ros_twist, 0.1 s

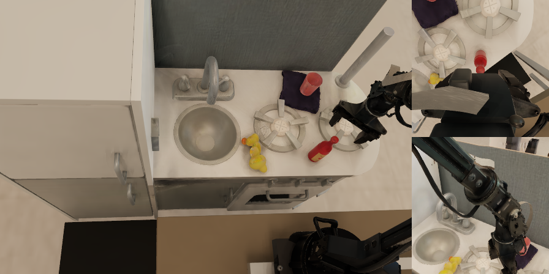R 251 -113 155, 3 -1 -100, -63 -77 -1, 55. Camera -5 247 707, 39 -12 -91, -4 -99 11

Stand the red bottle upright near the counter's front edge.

finished: true
